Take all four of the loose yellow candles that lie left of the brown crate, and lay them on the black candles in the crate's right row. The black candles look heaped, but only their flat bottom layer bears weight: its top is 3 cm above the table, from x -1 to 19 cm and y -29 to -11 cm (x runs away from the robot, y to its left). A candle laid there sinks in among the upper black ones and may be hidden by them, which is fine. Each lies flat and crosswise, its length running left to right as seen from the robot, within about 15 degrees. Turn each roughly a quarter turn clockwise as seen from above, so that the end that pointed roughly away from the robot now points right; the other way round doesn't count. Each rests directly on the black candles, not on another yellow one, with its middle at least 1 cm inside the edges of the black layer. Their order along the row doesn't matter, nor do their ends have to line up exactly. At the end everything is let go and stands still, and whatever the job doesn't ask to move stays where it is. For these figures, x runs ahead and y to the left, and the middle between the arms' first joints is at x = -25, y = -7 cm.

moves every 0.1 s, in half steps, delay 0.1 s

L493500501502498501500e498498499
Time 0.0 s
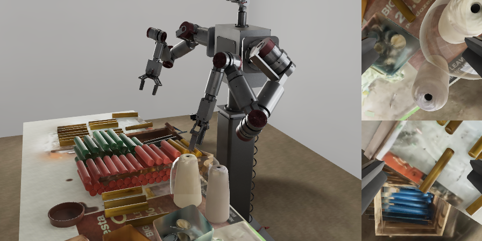C520 R447665820472595488415482550082e479625874 L512655596474596491534518592083e566618577

R503504497 L473502504505488504500e495490496
R503504497 L443502507508478507500e488482493
R503502497 L418502506509470510500e482472491
R503502497 L399502498512464513500e478466489
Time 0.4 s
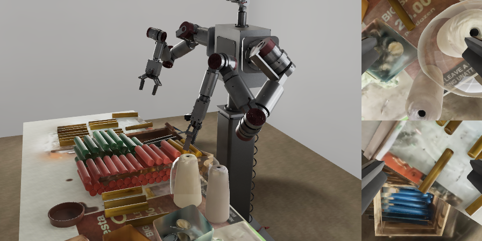C520 R447665820472595488415481550082e479625874 L504656598471595492522515596083e564616576

R503502497 L388502485512460518500e480464490
R503502497 L384500473510456519500e480464490
L386498461509458521500e480462492
L394494453506462522500e486466492
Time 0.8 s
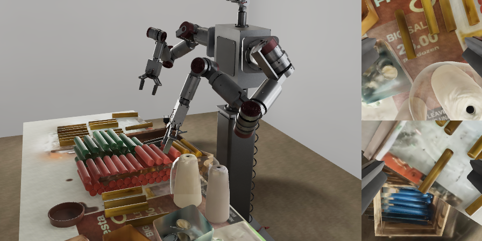C520 R447665820472595488415481550082e479625874 L480657595461592490489506599083e560609575

L412492450505468519500e488470493
L434490456502476516500e491478494
L463494470501486509500e495486496
L488498487e501494498
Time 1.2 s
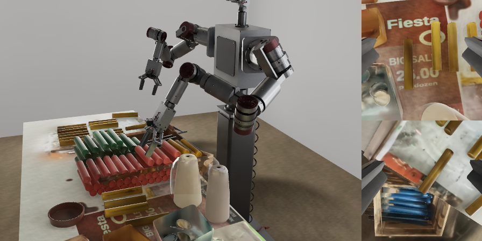C520 R447665820472595488415481550082e479625874 L463656587452586483468501595083e557604574

L500500494
L501500496
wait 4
L500512496e504504500
L492542493504498501500e510516502
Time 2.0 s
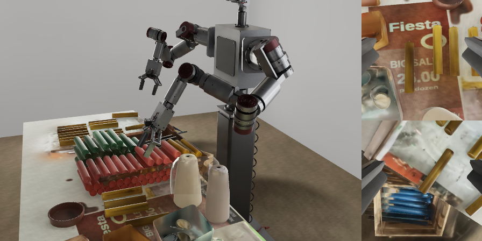C520 R447665820472595488415481550082e479625874 L461656585452586483467500594083e557604574

L488580487504496501500e519532506
L494618478503494499500e526544510
L504642474e534550512
L518654473e543552511
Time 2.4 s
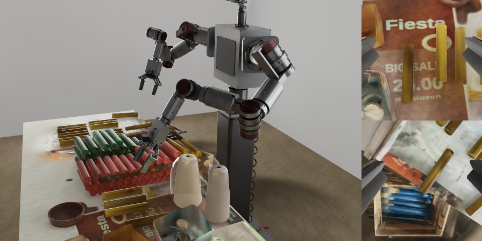C520 R447665820472595488415481550082e479625874 L458673581451585483464498593083e561610575

L533654472499502497500e548548511
L544638477e546542510
L546610482497502497500e537532509
L534568490e524520505
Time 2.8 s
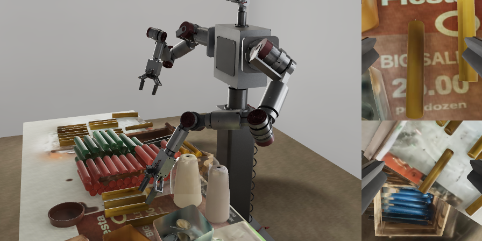C520 R447665820472595488415481550082e479625874 L465704575451585483465499594083e570619577

L516530498e510508502
L504508500
hold
hold
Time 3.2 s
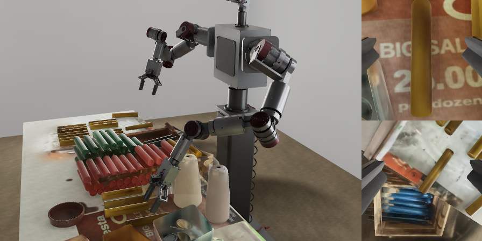C520 R447665820472595488415481550082e479625874 L467708575452586482465500594083e572621578

hold
L502508501500502500491
L502516501500502500491
L504520501500500500484
L502520501500500500489
L502520501501500498485
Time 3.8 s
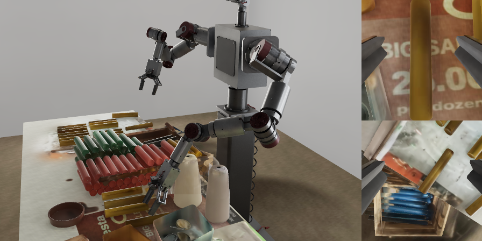C520 R447665820472595488415481550082e479625874 L467711575451586483466500594068e572622578

L501520503501500498491
L501520503500500500493
L501522503
L502524501
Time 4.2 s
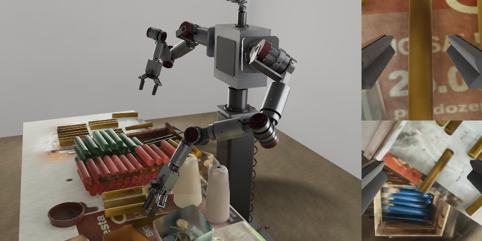C520 R447665820472595488415481550082e479625874 L467715575452586483466500594056e572623580

L501522503
L501522503
L502522501
L500522500
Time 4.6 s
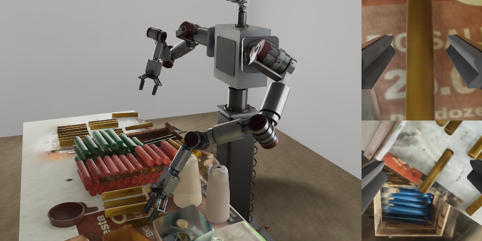C520 R447665820472595488415481550082e479625874 L467719575452586483466500594056e571625582

L500522500
L501512503500500500467
L501504503500500500467
L500502500500500500478
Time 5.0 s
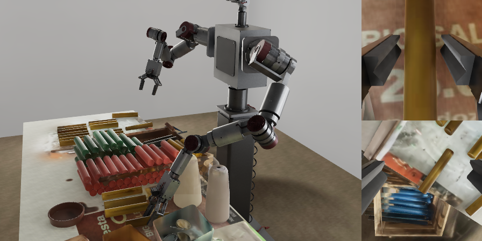C520 R447665820472595488415481550082e479625874 L467723575452586483466500594039e571626583

L500500500500500500490
L500500500500500500489
L500500500500500500489
L491470496
L480442492
L468416498500502500490
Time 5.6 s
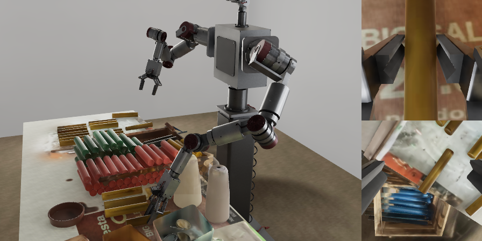C520 R447665820472595488415481550082e479625874 L467720576453586483466500594033e570625582

L464400509498506499490
L466406540497514501490
L472420569496520500490
L476430581496522500490
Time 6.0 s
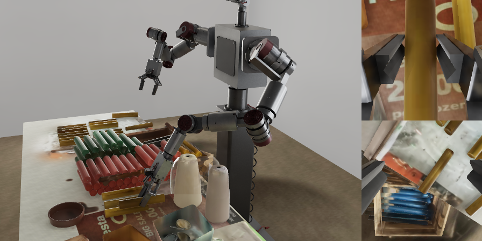C520 R447665820472595488415481550082e479625874 L460702581452586485474502596033e566619579

L476432585496524500490
L479434589496526500490
L477434590496524500490
L477434588496524500490
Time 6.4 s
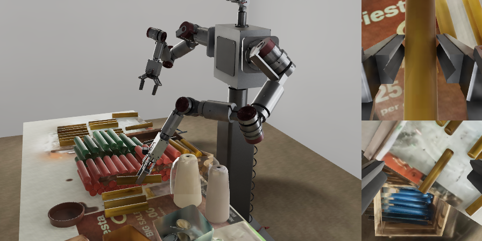C520 R447665820472595488415481550082e479625874 L456688599450586491491506599033e559616580

L476432592495526502490
L477434590495524502490
L479434591496524500490
L478432592496526500490
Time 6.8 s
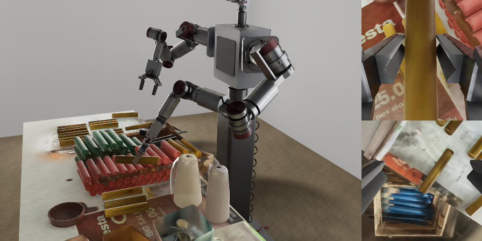C520 R447665820472595488415481550082e479625874 L452675618449586496509510599033e549612585

L475430594497526503490
L476432592497524503490
L478432592495524502490
L486458557497514503490
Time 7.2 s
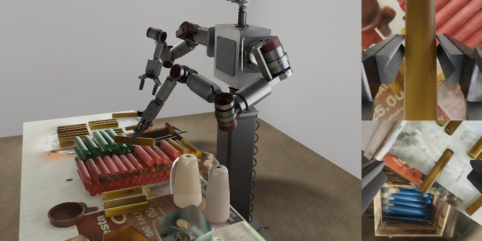C520 R447665820472595488415481550082e479625874 L448661637448585503528513595033e539606592

L495484517
hold
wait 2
L497510523501506498490e494500509
L493538588499522497490e478502539
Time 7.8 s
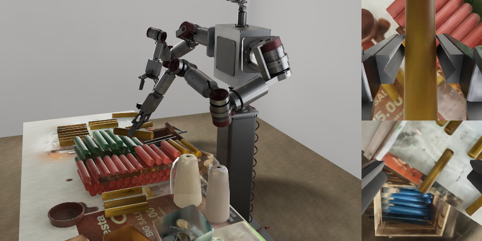C520 R447665820472595488415481550082e479625874 L447658643448585505532514593033e535604596

L492566665497540497490e461504575
L503584728496554499490e451504612
L516584761495562502490e454500635
L530578769493564508490e464494649
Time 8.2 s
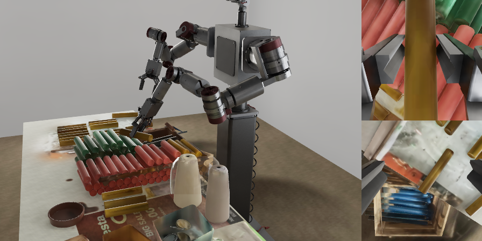C520 R447665820472595488415481550082e479625874 L446673679453586518560517578033e528605612

L540560749492562514490e480490647
L542540716493556517490e494490631
L537522666496544516490e503490605
L524510600497528512490e505492562
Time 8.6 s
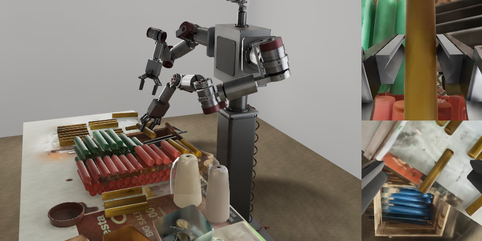C520 R447665820472595488415481550082e479625874 L454685726455583533585527545033e524603639

L513500544500510506490e502496527
L503498510
hold
hold
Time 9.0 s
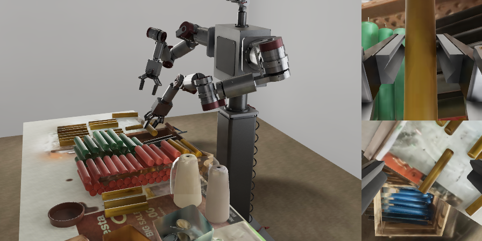C520 R447665820472595488415481550082e479625874 L456686735455582536587531538033e525602646

hold
L498512499500498500490
L499524497500496500490
L500528500500496500490
L502522501
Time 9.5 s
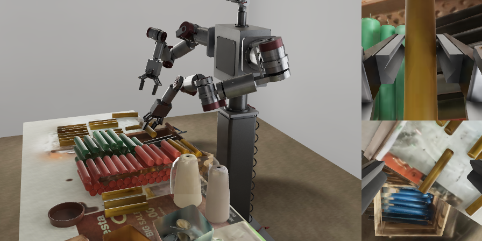C520 R447665820472595488415481550082e479625874 L455689735453581535586532540033e526604647

L504522501501498498490
L502526501501496498490
L502528501500496500490e505504515
L502524501e504500512
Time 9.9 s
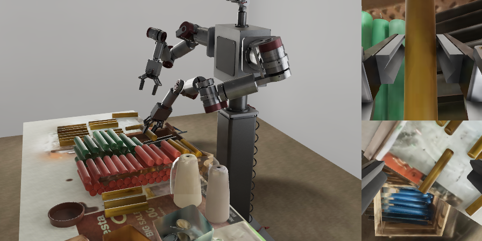C520 R447665820472595488415481550082e479625874 L455694735453582534585531543033e527606649

L500522500
L502528501
L504530501
L504524501
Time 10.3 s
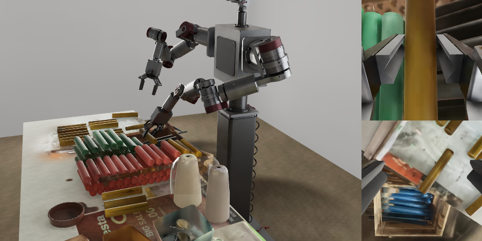C520 R447665820472595488415481550082e479625874 L455698734453581534585532543033e528607651

L503524503
L502528501
L504530501
L504524501e506502517
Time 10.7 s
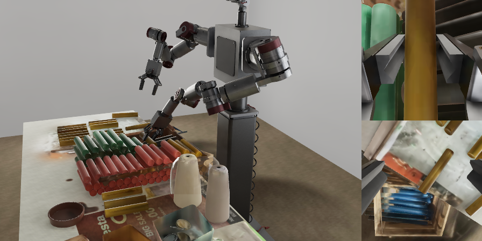C520 R447665820472595488415481550082e479625874 L455704734453581534585532543033e530610653

L503524503e507500520
L500528500
L501516503
L506516502
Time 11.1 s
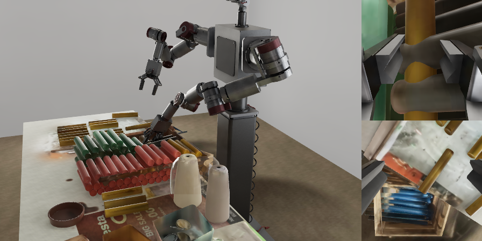C520 R447665820472595488415481550082e479625874 L455709734453581534585532543033e532611656

L502518501
L504518501
L503514503
L504508501501498498514
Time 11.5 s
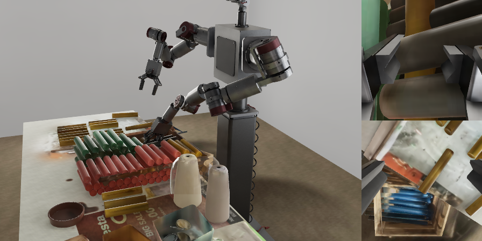C520 R447665820472595488415481550082e479625874 L455712734453581534585532543033e534613658

L504502501501498498509
L502502501500500500506
hold
hold
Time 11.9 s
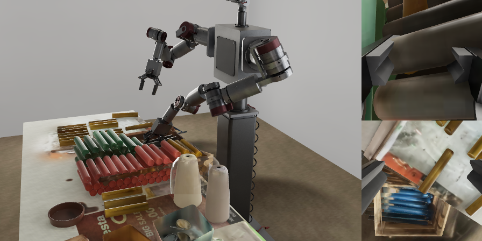C520 R447665820472595488415481550082e479625874 L455713735453582534585531543042e534613659

hold
L500470500
L500438500
L492410488e451440446
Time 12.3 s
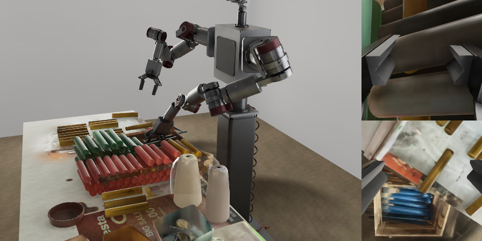C520 R447665820472595488415481550082e479625874 L457709736454582534585530543042e532611656

L486398471499498502500e449432439
L478406442499494502500
L480420421503492499500
L480430410503492499505
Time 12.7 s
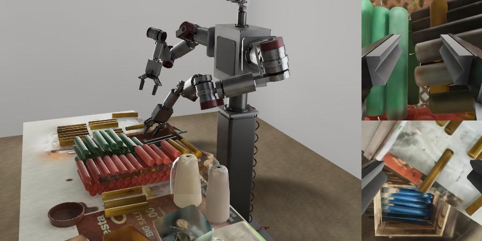C520 R447665820472595488415481550082e479625874 L456691728454582533584529545042e523600642

L478432405503492499505
L480434406503490499506
L480434406503490497500
L482436406503492497506
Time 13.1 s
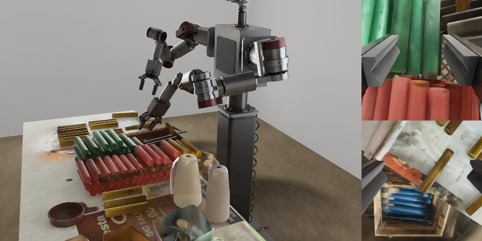C520 R447665820472595488415481550082e479625874 L453677710453582532582527550047e521592623

L479434407503490499500
L482434406503490499505
L484432407503490497500
L488460445503492499500
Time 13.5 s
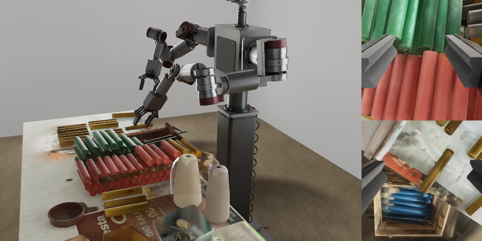C520 R447665820472595488415481550082e479625874 L450664691453583531579524556053e523584608

L493486484
hold
hold
hold
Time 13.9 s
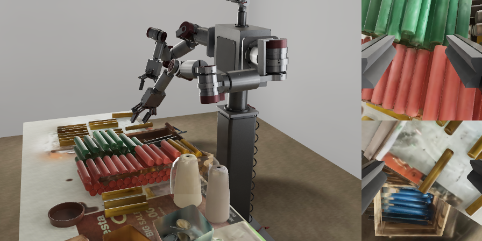C520 R447665820472595488415481550082e479625874 L448660686452582531578524558053e525581604

L493494497e501500498
L474478490500500506500e501500496
L448452479501496513500e504498491
L424426463503494519500e505498487
L405404442504490523500e507500481
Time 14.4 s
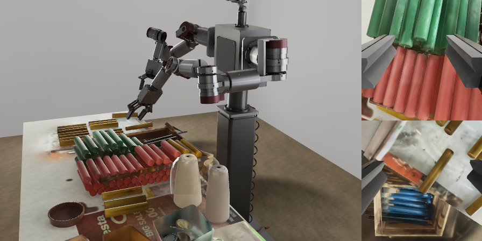C520 R447665820472595488415481550082e479625874 L441653684446579531576529559053e525581603

L393386418503486525500e510500480
L388372392502484527500e511500478
L387362364501478529500e512500475
L398360331501474529500e515502474
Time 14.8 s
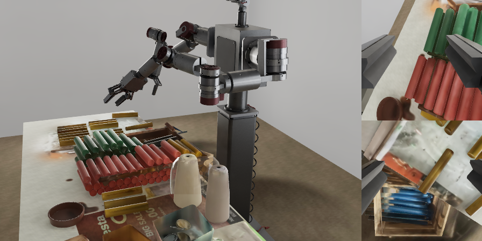C520 R447665820472595488415481550082e479625874 L417627664429566525562542566053e527581599

L414364301500472526500e516504470
L435382271500468522500e516504470
L460404251500464515500e518506471
L488432236503462510500e518508471
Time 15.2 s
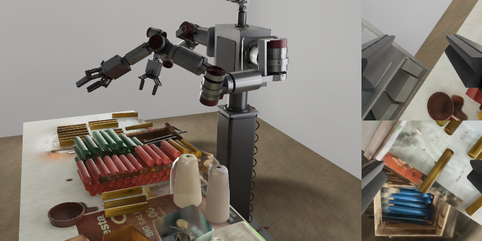C520 R447665820472595488415481550082e479625874 L400599620415551508538552577053e530582593

L514470234503464503500e521510470
L541510238505466498500e521512470
L565548254509468493500e523516470
L582586285510472485500e521516474
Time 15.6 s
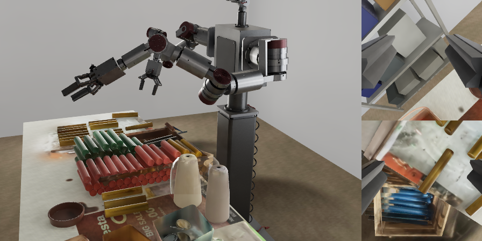C520 R447665820472595488415481550082e479625874 L404595564415550486516551584053e534584587

L596618321515478480500e520514476
L601640362519486480500e520516476
L602656403520492478500e519518480
L600664445522498477500e518516481
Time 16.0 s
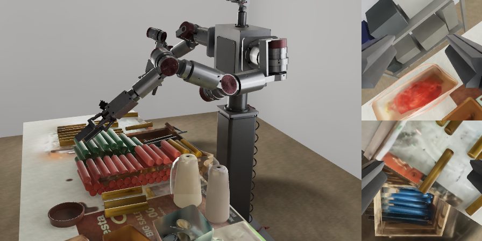C520 R447665820472595488415481550082e479625874 L424622528425564481512541591053e539587581

L590660487524504477500e515514484
L578650521525508480500e514514486
L567634547524514484500e513516488
L557614562522516487500e515518489
